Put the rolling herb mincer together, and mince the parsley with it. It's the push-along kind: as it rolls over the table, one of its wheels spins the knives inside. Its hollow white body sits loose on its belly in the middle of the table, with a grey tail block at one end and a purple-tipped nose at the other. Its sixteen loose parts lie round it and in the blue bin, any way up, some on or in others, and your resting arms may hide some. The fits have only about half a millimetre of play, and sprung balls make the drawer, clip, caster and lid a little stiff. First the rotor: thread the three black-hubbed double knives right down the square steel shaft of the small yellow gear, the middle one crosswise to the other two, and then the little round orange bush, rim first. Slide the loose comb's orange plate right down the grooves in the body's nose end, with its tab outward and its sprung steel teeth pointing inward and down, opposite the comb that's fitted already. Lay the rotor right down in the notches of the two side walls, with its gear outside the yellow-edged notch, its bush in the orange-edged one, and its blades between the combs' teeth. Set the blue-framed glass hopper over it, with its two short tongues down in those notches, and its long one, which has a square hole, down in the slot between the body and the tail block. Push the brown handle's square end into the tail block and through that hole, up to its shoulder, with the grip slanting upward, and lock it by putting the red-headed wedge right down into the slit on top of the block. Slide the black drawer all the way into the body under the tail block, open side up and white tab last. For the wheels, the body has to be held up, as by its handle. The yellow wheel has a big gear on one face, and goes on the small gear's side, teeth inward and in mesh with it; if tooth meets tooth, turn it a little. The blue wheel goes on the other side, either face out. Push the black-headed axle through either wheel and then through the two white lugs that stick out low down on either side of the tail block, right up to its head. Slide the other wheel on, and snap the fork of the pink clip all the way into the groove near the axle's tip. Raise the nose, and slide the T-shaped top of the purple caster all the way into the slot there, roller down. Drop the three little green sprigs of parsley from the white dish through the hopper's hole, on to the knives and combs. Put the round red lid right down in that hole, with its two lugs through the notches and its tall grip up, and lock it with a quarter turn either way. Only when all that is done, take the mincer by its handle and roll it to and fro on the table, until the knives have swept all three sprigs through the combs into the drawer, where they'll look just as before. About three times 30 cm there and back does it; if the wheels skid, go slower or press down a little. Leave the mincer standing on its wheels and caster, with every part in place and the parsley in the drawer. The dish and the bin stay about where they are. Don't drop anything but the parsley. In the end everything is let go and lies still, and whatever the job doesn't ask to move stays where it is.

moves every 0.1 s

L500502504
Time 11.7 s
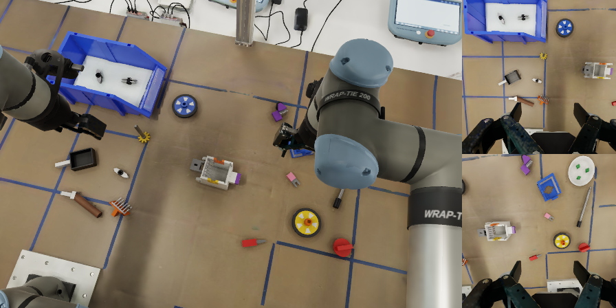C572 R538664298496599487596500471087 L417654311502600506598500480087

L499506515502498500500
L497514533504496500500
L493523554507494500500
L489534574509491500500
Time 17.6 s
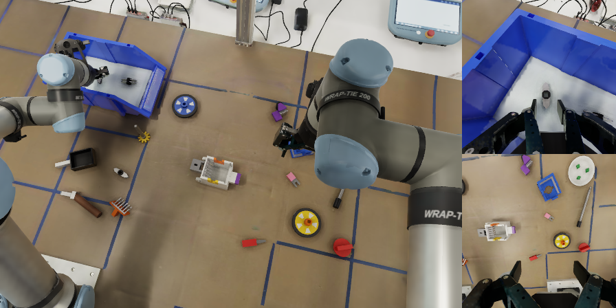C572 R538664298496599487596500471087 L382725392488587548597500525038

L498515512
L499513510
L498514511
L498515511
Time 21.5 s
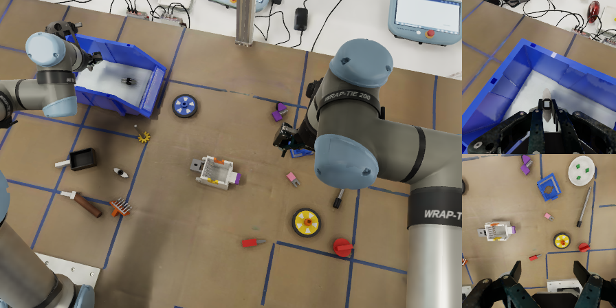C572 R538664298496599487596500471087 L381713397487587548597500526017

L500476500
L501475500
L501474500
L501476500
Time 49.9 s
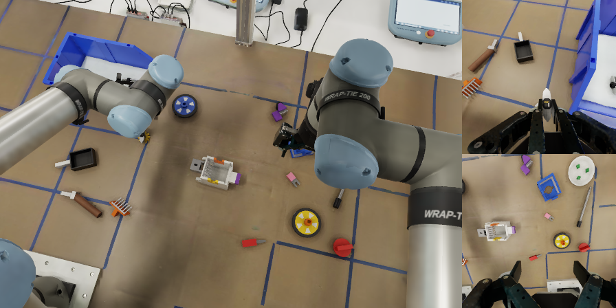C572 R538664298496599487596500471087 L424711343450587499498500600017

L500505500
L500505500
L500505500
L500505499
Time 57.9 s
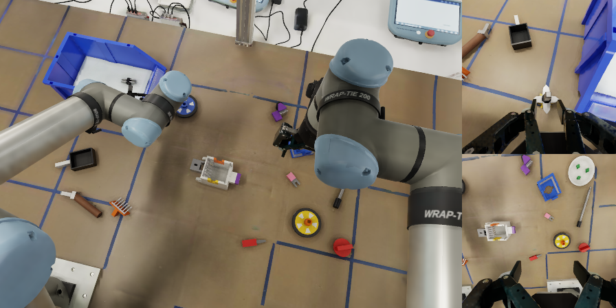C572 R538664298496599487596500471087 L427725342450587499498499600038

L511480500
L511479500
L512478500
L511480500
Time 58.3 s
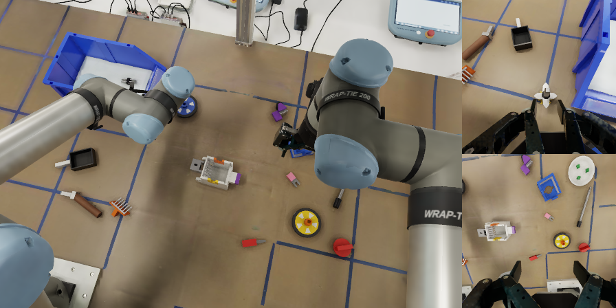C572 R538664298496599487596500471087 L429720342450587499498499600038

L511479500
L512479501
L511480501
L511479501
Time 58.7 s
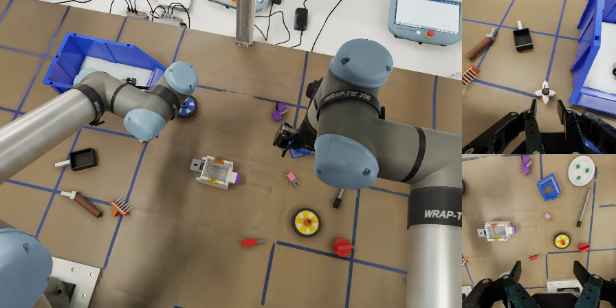C572 R538664298496599487596500471087 L432716343450587499498499600038

L512479500
L511480500
L508485500
L506489500
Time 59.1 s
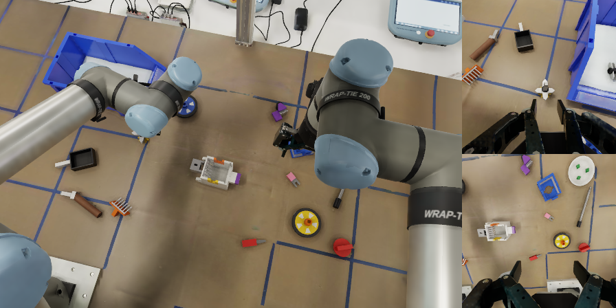C572 R538664298496599487596500471087 L434712343450587499498499600038

L503493500
L502495500
L501496500
L501497500
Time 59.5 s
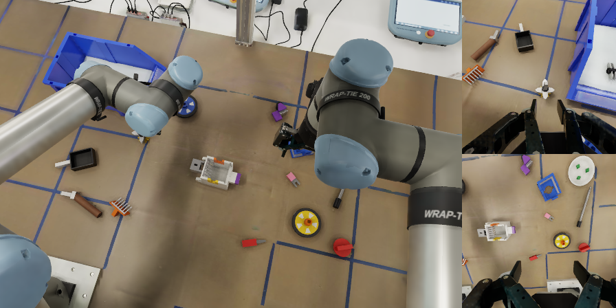C572 R538664298496599487596500471087 L434711343450587499498499600038

L501497500
L501498500
hold
hold
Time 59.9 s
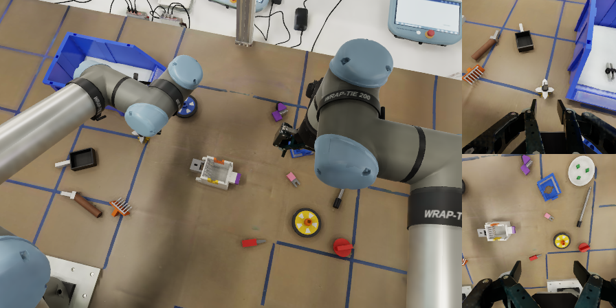C572 R538664298496599487596500471087 L435710343451587500498499600038

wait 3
L497501508500496500500
L489501528499486498500
L477502551499473497500
L463503570498461497500
L455503576498456497500
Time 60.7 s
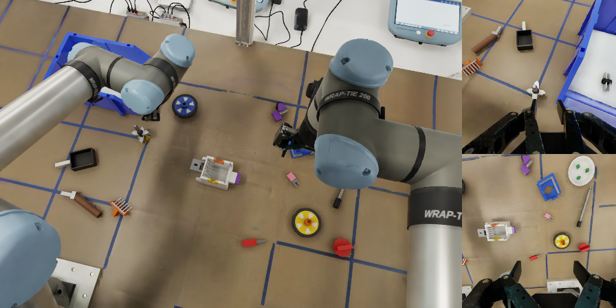C572 R538664298496599487596500471087 L431710353453588490479500598038

L456503566498460498500
L467503546498471499500
L478503528498482500500
L488503515499491500500
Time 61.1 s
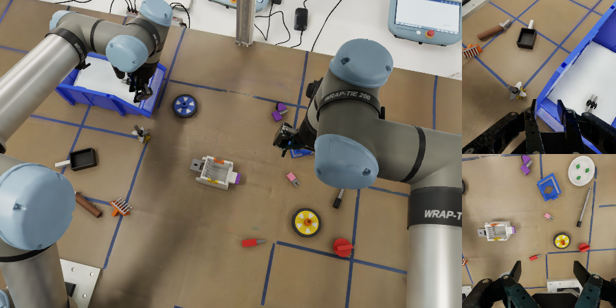C572 R538664298496599487596500471087 L422710365459588477454501589038

L493503507499496500500
L497502503
L498502501
L499502501
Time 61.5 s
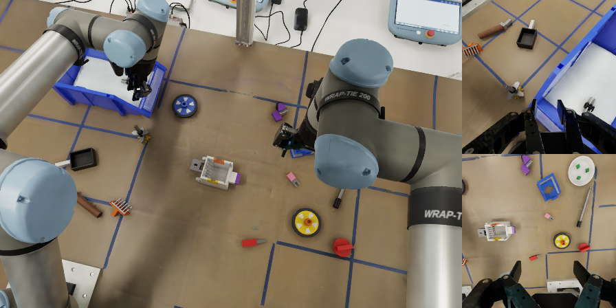C572 R538664298496599487596500471087 L421711367460588476452502588038

hold
hold
hold
L500500499501499500500
L499501500501496499500
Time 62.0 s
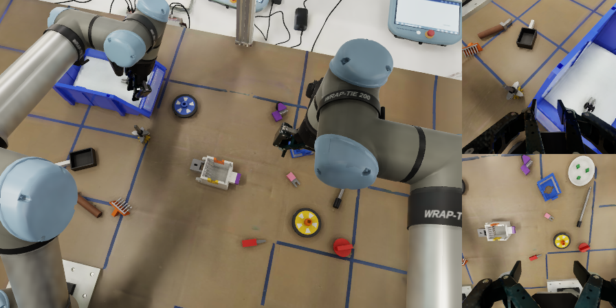C572 R538664298496599487596500471087 L421711367460588476451502587038

L497503501503491499500
L495505503504485498500
L493506504506478497500
L491507506508471497500
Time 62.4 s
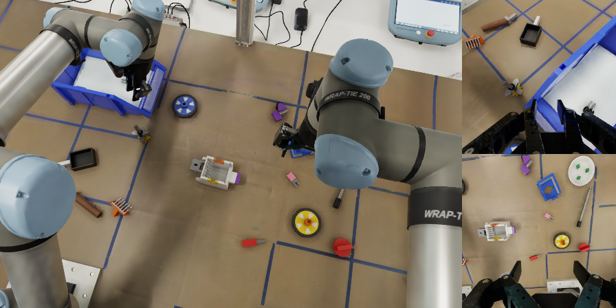C572 R538664298496599487596500471087 L420713367464589474442500581038

L489509508509465496500
L488510510509459496500
L486510512509454496500
L485510514509450495500
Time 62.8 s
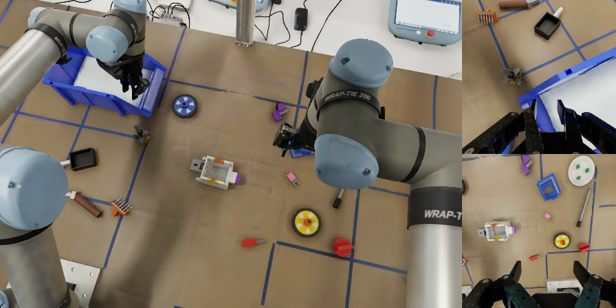C572 R538664298496599487596500471087 L417715370476593471419497558038

L484510516508446495500
L483509518507442495500
L482507521506439495500
L481505523504437495500
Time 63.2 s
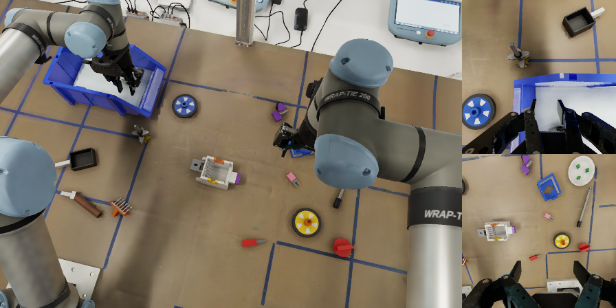C572 R538664298496599487596500471087 L413718374494595470401498515038

L480503524503436495500
L478501526501436494500
L477499527499437494500
L476497527497438493500
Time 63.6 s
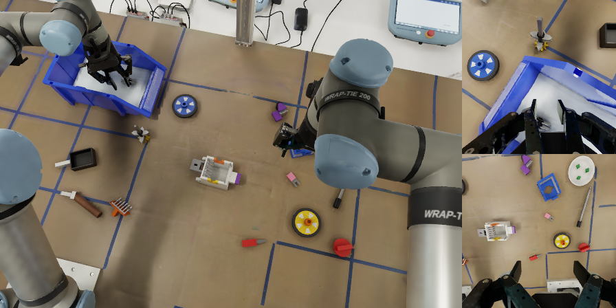C572 R538664298496599487596500471087 L408719380514595473407503462038

L476495527496440492500
L476494527494442492500
L476492527493445491500
L476491526492449491500
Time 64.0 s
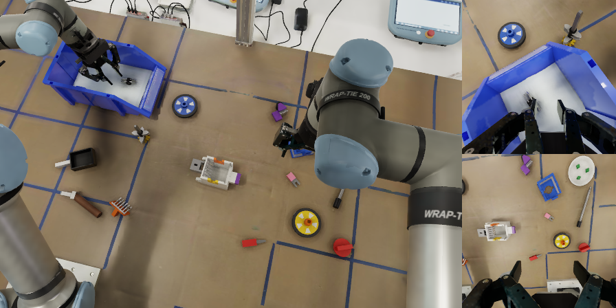C572 R538664298496599487596500471087 L402718386532593480436505423038

L476490524492453491500
L478490522492458492500
L480490519493464492500
L482490516494470493500
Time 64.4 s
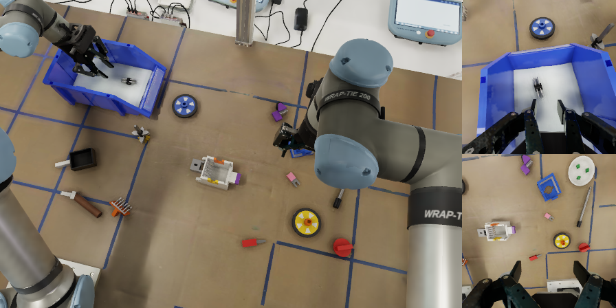C572 R538664298496599487596500471087 L397717392544589488468503405038

L485491512495476494500
L489493509496483496500
L493495506497489497500
L496496503498494499500
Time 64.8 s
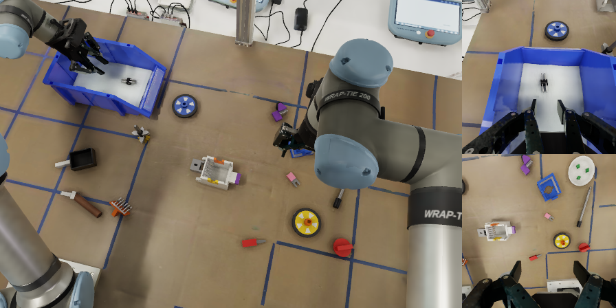C572 R538664298496599487596500471087 L394715394549587492484500401038

L498497502499497499500
L499498501
hold
hold
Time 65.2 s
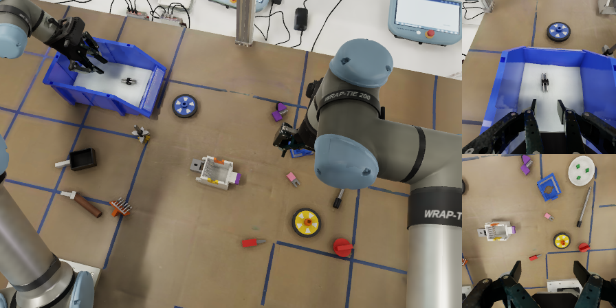C572 R538664298496599487596500471087 L393715394550586493486500401038

hold
L502503500500500500494
L504506499500500500494
L505508499500500501494
L506510499
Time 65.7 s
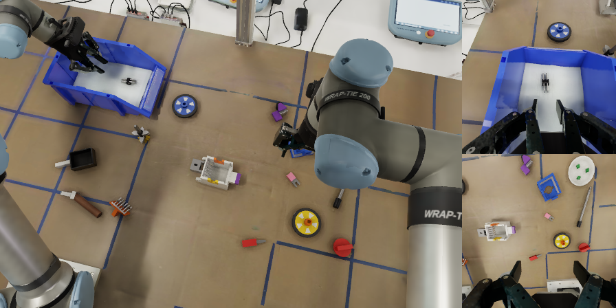C572 R538664298496599487596500471087 L394715394550586493487500401033

L506511498
L506511498
L505510498
L505510498
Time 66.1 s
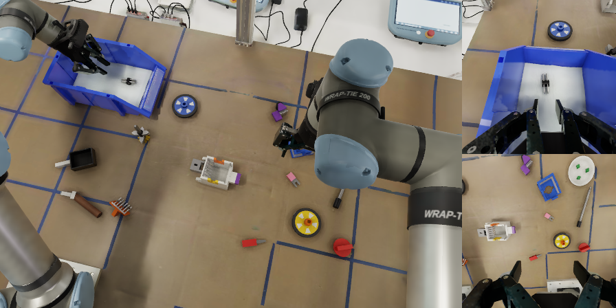C572 R538664298496599487596500471087 L395717394549587493487500401032

L505509499
L504509499
L504508499
L504507499
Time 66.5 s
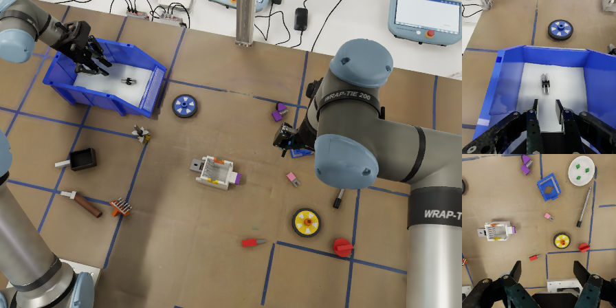C572 R538664298496599487596500471087 L396719394549587493487500401032

L503507498
L503506498
L503506498
L503506499
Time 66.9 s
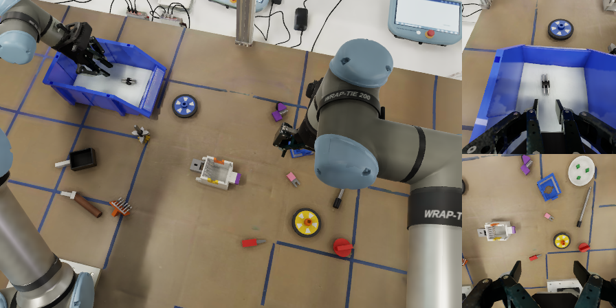C572 R538664298496599487596500471087 L396720394549587493487500401032

L503506499
L503506499
L503506499
L503506499
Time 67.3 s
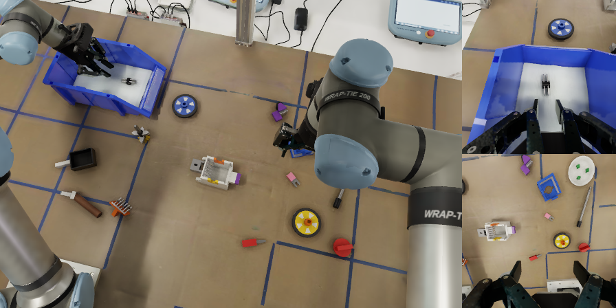C572 R538664298496599487596500471087 L397720394549587493487500401032

L504506499
L504506498
L503506498
L503505498
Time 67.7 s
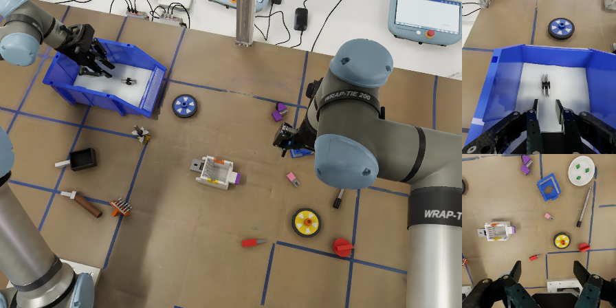C572 R538664298496599487596500471087 L397721394549587493487500401032

L502504499
L502503499
L501502499
L501502499
hold
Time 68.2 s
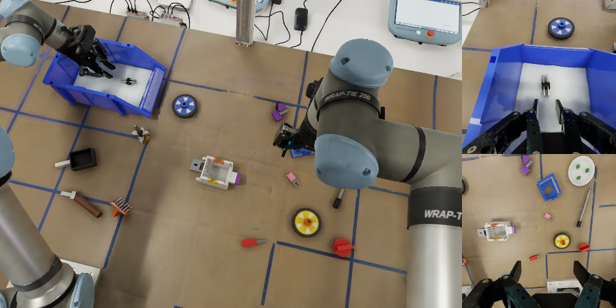C572 R538664298496599487596500471087 L398722394549587493486500401032

hold
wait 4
L501503500501499500500
L503506499501497500500
L504509498500496500500
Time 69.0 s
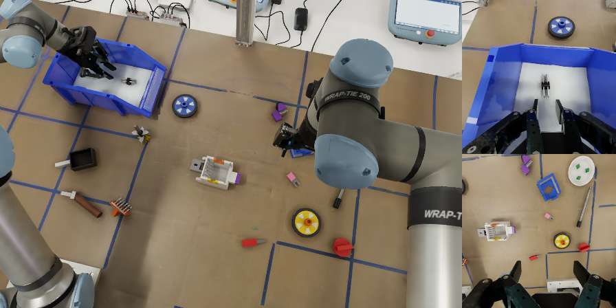C572 R538664298496599487596500471087 L398723393549587493487500401032

L505511498500495499500
L507513498500496499500
L509514499
L508512499
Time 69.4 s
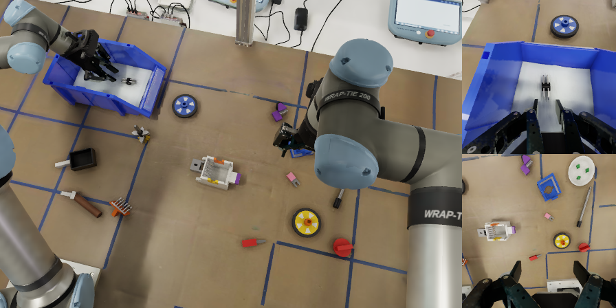C572 R538664298496599487596500471087 L400726393550587495490500400032

L509514499
L509514499
L508514499
L507512499
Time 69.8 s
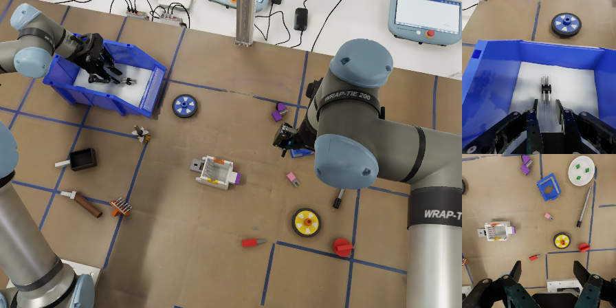C572 R538664298496599487596500471087 L401730393550587495491500400032

L506509500
L505507500
L504506500
L503504500500500500468
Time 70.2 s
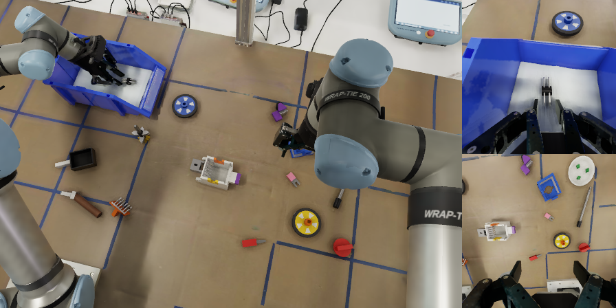C572 R538664298496599487596500471087 L403732393550587495491500400032

L502503500500500500468
L501501500500500500468
hold
L500500500500500500478
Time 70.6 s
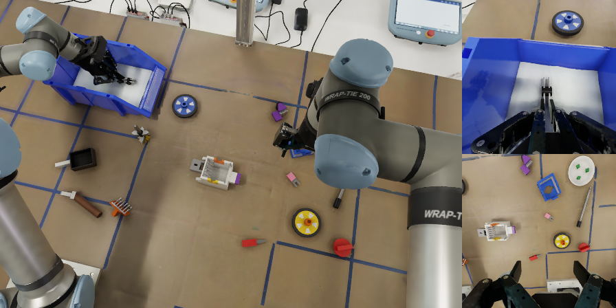C572 R538664298496599487596500471087 L403732393550587495491500400011

L500500500500500500489
L500500500500500500490
L500500500500500500489
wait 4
L500498500
L500495500
L500489500
L500483500
L500477501
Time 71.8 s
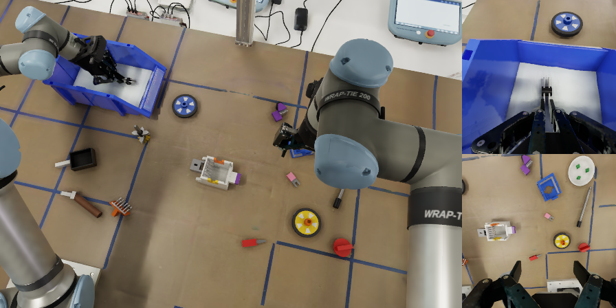C572 R538664298496599487596500471087 L403731392550586495491500400011

L500474501
L500478501
L500483501
L500489501
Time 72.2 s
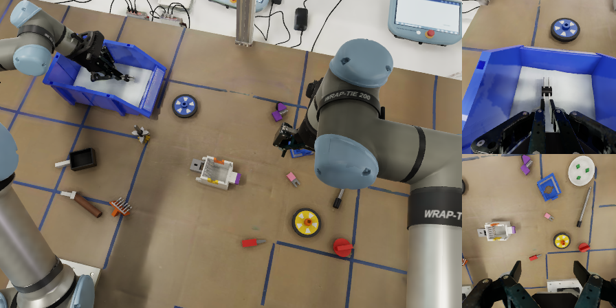C572 R538664298496599487596500471087 L403726392550586495491500400011

L500493501
L500495501
L500496501
L500497501
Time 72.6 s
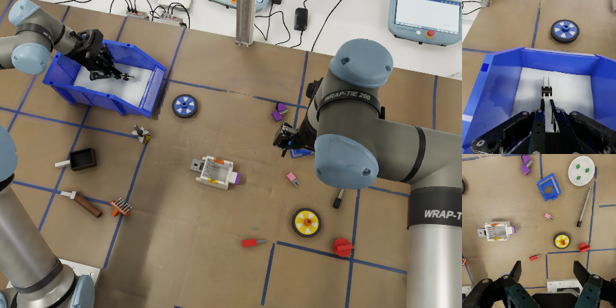C572 R538664298496599487596500471087 L403725393550587495491500400011

hold
hold
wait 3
L504499497500501500490
L514494491501505498490
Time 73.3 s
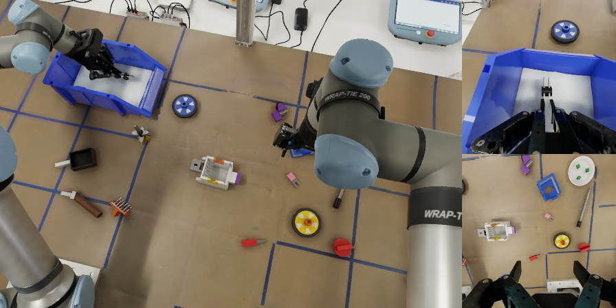C572 R538664298496599487596500471087 L403724393550587495490500400011

L530485482503511496490
L549474469505518493490
L568463455508525490490
L584452440510532486490
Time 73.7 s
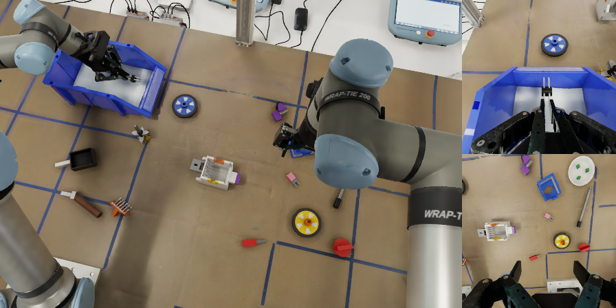C572 R538664298496599487596500471087 L414719387553584492478505403011

L597444426512537483490
L577455439509530486490
L582451430511532484490
L585447420512533482490
